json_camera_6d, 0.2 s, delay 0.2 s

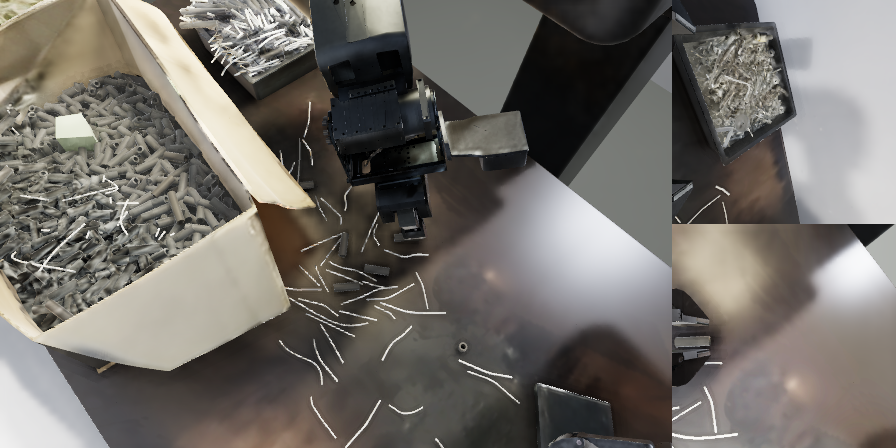R 99 -3 650, 26 44 86, 1 89 -46, 21. L 176 263 402, -73 59 35, -43 -79 43, 107. Camera 620, 0 -46 -89
{"right": {"position": [0.099, -0.003, 0.650], "rotation": [0.965, -0.128, -0.230, 0.009, 0.888, -0.459], "gripper": 0.021}, "left": {"position": [0.176, 0.263, 0.402], "rotation": [-0.528, -0.164, -0.834, -0.431, -0.794, 0.429], "gripper": 0.107}}

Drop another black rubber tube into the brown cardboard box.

{"right": {"position": [0.101, 0.001, 0.651], "rotation": [0.966, -0.137, -0.219, 0.023, 0.891, -0.454], "gripper": 0.021}, "left": {"position": [0.176, 0.263, 0.402], "rotation": [-0.528, -0.164, -0.834, -0.431, -0.794, 0.429], "gripper": 0.107}}
